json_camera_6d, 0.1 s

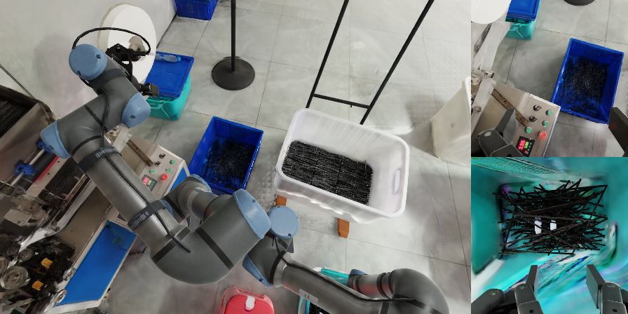R 508 786 1156, -2 45 89, -28 85 -44, 49. L -324 -215 840, 0 -2 100, 100 2 0, 87. Camera 1778, 2 -46 -89
{"right": {"position": [0.508, 0.786, 1.156], "rotation": [0.959, 0.260, -0.114, -0.283, 0.852, -0.440], "gripper": 0.049}, "left": {"position": [-0.324, -0.215, 0.840], "rotation": [0.020, -1.000, -0.023, 1.000, 0.020, -0.002], "gripper": 0.087}}

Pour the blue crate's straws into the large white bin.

{"right": {"position": [0.509, 0.786, 1.154], "rotation": [0.959, 0.259, -0.116, -0.283, 0.852, -0.440], "gripper": 0.049}, "left": {"position": [-0.324, -0.215, 0.840], "rotation": [0.020, -1.000, -0.023, 1.000, 0.020, -0.002], "gripper": 0.087}}
